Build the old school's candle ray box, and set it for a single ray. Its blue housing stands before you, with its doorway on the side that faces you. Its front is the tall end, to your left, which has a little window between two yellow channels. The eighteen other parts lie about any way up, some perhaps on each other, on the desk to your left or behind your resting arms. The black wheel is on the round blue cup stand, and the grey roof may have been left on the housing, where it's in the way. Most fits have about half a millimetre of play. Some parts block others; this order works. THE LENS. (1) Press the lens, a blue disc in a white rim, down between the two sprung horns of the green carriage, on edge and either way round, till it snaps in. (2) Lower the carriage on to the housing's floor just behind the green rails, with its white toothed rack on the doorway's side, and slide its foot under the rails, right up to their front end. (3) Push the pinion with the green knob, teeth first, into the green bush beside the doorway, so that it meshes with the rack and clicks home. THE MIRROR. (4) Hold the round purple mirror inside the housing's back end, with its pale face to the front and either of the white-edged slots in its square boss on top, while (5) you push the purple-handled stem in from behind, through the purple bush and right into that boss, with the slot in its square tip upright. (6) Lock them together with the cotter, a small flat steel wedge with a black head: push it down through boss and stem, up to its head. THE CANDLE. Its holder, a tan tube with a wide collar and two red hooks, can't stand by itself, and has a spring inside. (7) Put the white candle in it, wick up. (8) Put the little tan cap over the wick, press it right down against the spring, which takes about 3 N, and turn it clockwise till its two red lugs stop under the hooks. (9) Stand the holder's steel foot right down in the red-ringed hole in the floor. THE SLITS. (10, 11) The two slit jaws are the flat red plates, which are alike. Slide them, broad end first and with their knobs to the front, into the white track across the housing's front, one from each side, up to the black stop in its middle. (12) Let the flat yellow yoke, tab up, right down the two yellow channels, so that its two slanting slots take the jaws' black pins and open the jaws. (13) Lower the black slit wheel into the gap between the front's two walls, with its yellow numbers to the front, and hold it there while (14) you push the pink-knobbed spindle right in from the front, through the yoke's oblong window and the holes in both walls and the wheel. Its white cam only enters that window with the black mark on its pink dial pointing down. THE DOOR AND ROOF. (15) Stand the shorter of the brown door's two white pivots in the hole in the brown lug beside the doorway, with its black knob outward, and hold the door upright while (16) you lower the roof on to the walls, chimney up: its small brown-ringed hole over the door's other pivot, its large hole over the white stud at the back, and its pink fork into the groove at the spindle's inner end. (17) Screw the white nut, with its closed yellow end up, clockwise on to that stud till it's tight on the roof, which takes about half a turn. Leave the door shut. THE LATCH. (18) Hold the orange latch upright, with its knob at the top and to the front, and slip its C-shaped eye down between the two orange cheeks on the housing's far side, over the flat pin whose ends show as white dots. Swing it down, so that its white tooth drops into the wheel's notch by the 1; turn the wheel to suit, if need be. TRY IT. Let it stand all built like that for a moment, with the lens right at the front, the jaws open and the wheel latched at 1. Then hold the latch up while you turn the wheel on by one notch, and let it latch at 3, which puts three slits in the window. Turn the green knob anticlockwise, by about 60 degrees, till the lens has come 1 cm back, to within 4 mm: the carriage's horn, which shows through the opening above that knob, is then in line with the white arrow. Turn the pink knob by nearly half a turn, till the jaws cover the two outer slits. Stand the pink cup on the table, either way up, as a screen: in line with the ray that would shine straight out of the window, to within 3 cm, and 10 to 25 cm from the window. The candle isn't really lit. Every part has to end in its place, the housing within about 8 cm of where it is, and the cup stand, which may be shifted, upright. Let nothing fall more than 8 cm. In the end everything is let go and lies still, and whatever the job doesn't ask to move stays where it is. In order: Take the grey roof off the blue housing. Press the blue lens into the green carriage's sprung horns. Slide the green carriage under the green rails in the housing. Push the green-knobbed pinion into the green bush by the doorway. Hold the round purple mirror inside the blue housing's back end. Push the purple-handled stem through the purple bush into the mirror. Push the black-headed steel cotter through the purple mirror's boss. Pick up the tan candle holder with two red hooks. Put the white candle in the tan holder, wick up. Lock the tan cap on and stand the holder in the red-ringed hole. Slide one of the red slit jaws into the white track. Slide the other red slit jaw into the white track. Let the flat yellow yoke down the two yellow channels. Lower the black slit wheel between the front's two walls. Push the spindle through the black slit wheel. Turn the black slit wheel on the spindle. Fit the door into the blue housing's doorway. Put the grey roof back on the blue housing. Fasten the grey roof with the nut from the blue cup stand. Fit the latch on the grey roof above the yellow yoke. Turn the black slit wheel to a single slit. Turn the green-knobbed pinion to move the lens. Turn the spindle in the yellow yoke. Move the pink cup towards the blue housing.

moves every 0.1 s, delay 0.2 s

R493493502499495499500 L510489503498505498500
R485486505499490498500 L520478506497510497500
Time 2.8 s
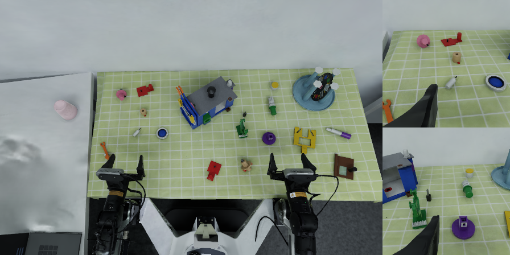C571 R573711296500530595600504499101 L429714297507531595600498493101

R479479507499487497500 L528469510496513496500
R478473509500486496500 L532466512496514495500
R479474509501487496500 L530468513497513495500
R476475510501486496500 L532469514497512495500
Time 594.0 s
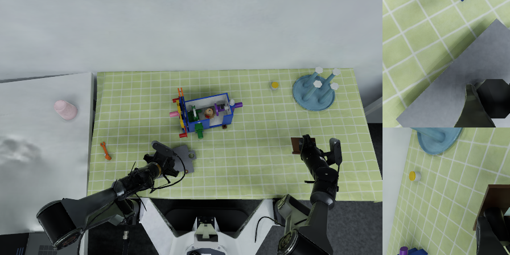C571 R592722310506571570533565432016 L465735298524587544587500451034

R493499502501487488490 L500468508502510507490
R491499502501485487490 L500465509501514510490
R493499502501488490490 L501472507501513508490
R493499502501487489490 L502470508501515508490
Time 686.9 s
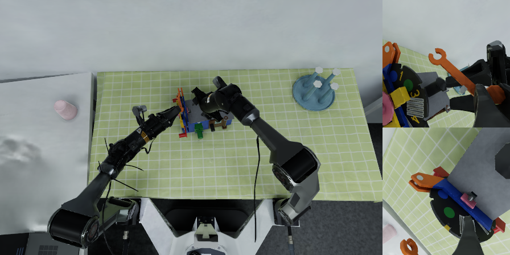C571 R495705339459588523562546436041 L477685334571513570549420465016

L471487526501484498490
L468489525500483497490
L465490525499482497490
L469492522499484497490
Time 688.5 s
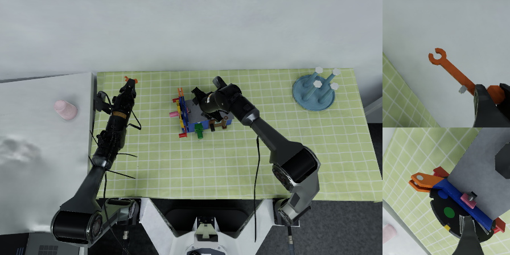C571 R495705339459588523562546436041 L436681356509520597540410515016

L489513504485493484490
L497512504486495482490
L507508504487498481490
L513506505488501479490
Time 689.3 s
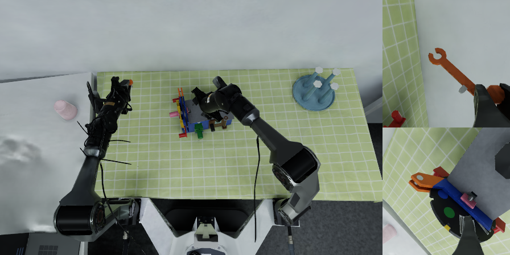C571 R495705339459588523562546436041 L433686358511545588500411546016

L544484509495514481490
L546484508495515483490
L538488506496512488490
L541493505495512490490
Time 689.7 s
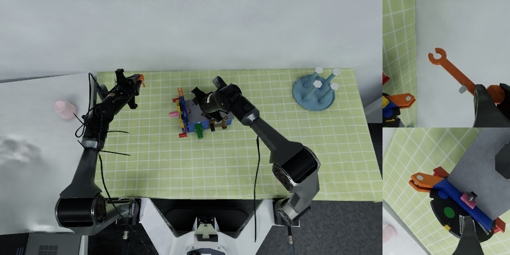C571 R495705339459588523562546436041 L444681361531546583485416552016

L545497506493513491490
L547499506492514492490
L547505503491514493490
L542510501491512494490
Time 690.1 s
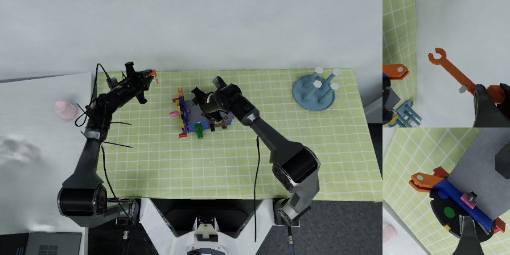C571 R495705339459588523562546436041 L456679363545546576483421558016

L536511500492511496490
L527509499494508497490
L519510499497506498490
L514511499498505499490
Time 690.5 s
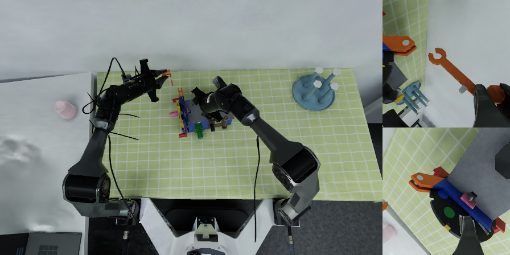C571 R495705339459588523562546436041 L468682364556550566485428567016

L512512499498504499490
L511513499498504499490
L509512499499503499490
L507511499
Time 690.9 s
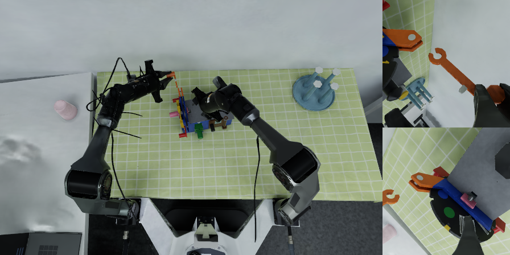C571 R495705339459588523562546436041 L471685364559550563486430569016

L506510500
L505511500
L505510500
L505507500
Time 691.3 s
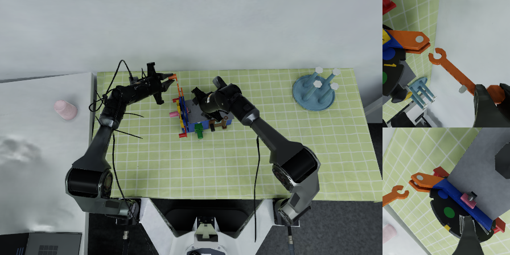C571 R495705339459588523562546436041 L472688364560550563486430570016

L505504500
L505503500
L505503499
L505503499
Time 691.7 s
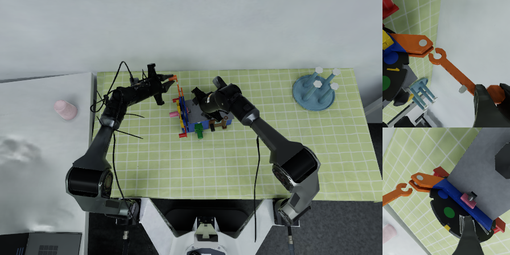C571 R495705339459588523562546436041 L472689364560550563486430570016

L504502500
L503501500
hold
hold
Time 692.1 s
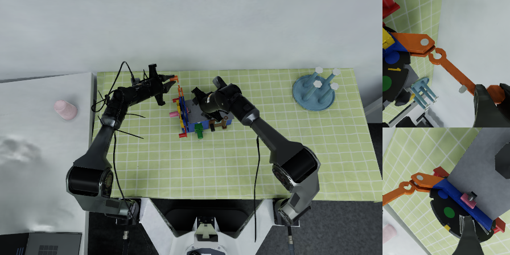C571 R495705339459588523562545436041 L473690364560550562486430570016

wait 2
L500500500
L499501500
L499502500
L499503500
L499504500500500501490
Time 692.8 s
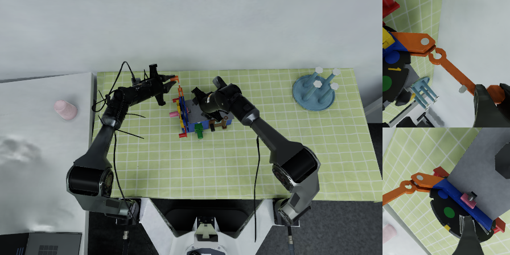C571 R495705339459588523562545436041 L473690364561550562487430570016

L498505500
L499505500
L499505500
L500505500
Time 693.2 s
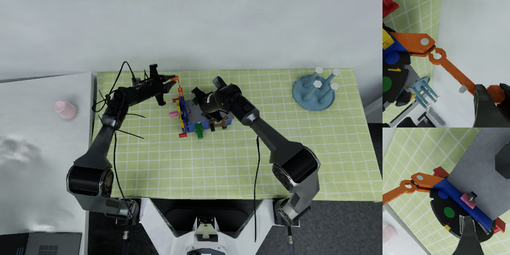C571 R495705339459588523562545436041 L473690364561550562488429570016

L500505500
L499505500
L498505501
L498506501
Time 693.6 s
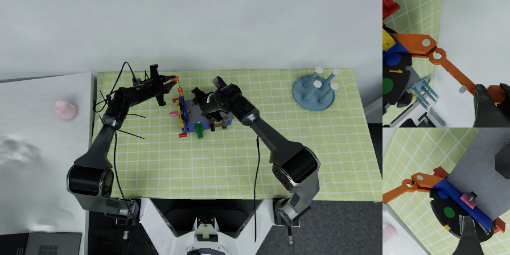C571 R495705339459588523562545436041 L473691364561550562488429570016

L497507500
L497508500
L497508500
L497508500
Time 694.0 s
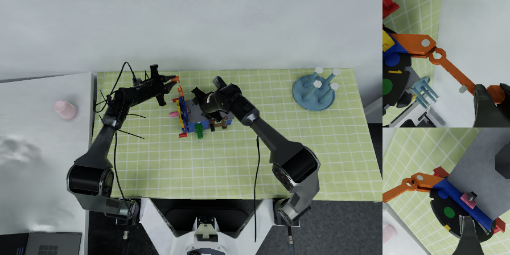C571 R495705339459588523562545436041 L474691364561549562488429569016

L497508500
L497508500
L497508500
L497508500
L498507499
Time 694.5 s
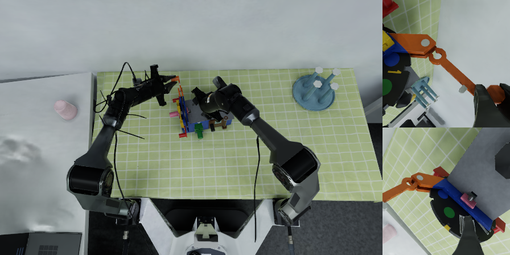C571 R495705339459588523562545436041 L474691364561549562487429569016

L499507499
L499507499
L499506499
L499506499
L499506499
L499505499
L500505499
L500504499
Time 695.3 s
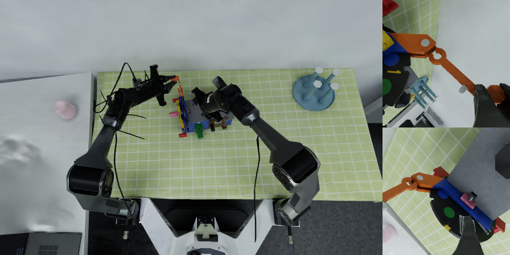C571 R495705339459588523562545436041 L473691364561549563486429569016

L500504499
L500504499
L500504499
L500504499
L500504499
L500504499
L500504499
L500504499
L499502499
L499500498
L498498498498500502490
L498497498
L499497498
L500494499
L500491500
L500491500
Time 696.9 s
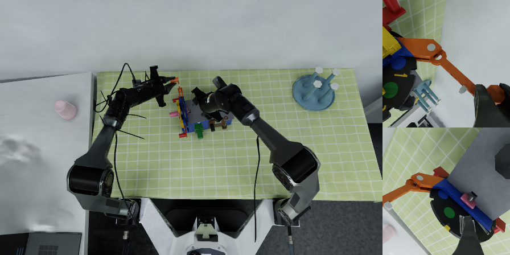C571 R495705339459588523562545436041 L473693364559552562487430571015

L500491500
L500491500
L500491500
L500492500
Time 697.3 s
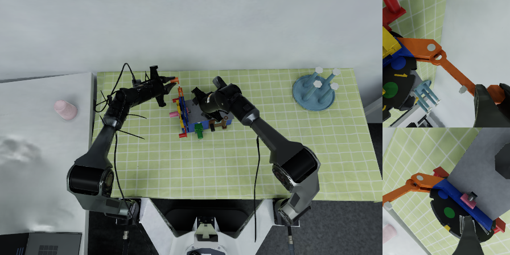C571 R495705339459588523562545436041 L473693364559552562487431571015

L500492500
L500493501
L500493501
L500494501
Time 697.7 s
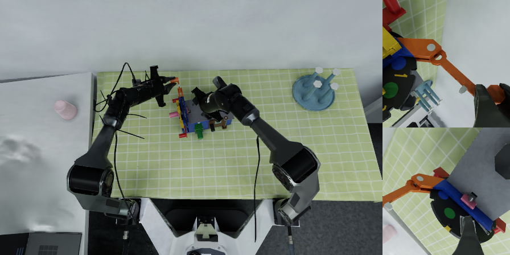C571 R495705339459588523562545436041 L473693363559553561488431571015

L500494501
L500495501
L500496501
L500496501
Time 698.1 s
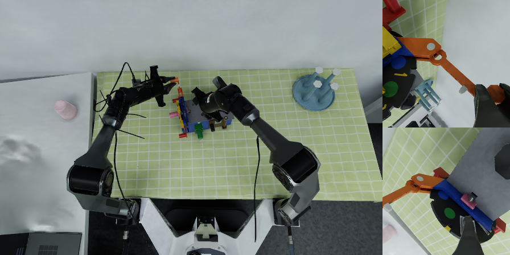C571 R495705339459588523562545436041 L473692363560553561489431571015

L500496501
L501496500
L501497500
L500498500
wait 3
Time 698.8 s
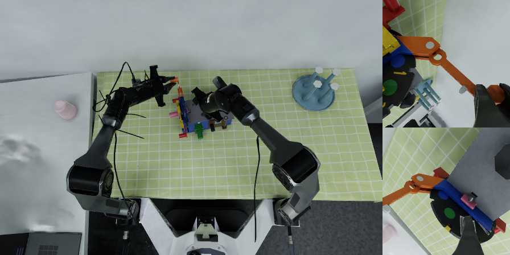C571 R495705339459588523562545436041 L473692363560552561488431571015

hold
L501499501
L501498501501499500490
L501497501
L501496501501498500490
L500496501
L500497500500498501490
L502499500
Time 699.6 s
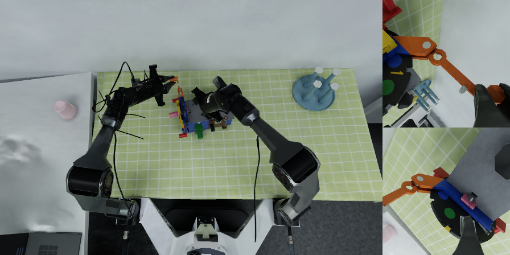C571 R495705339459588523562545436041 L472691364559552562488430570015

L502499500
L503499500
L503499500
L503500500
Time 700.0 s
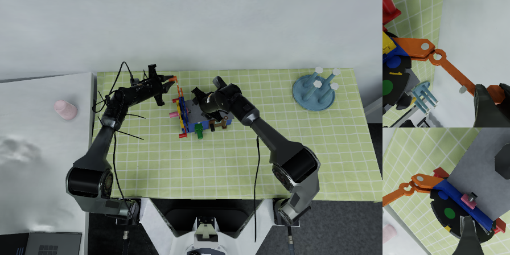C571 R495705339459588523562545436041 L472690364557552563487430570015

L502500500
hold
hold
hold
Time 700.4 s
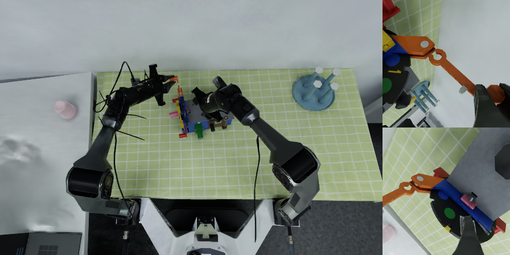C571 R495705339459588523562545436041 L472690364558552563487430570016

L500501499
L499502499
L499503499
L499504499
L499505499
L499505499
L500506498
L500506498
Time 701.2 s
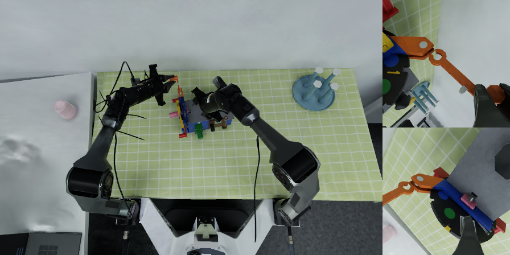C571 R495705339459588523562545436041 L472690364557552563487429569016

L501506498
L502506498
L502506498
L502506499
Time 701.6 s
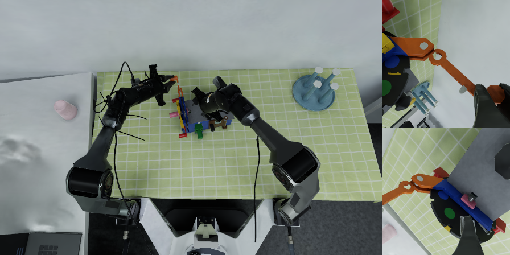C571 R495705339459588523562545436041 L472690364557552564487429569016

L501507499
L499508499
L499509499
L498510499
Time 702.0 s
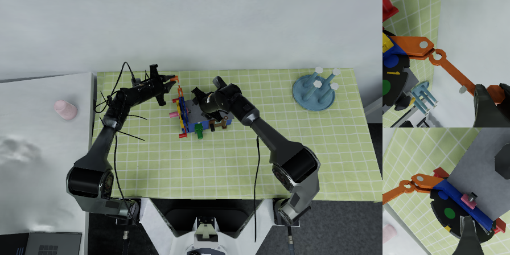C571 R495705339459588523562545436041 L473690364557551564487429569016

L498510499
L498510499
L498510499
L499509499
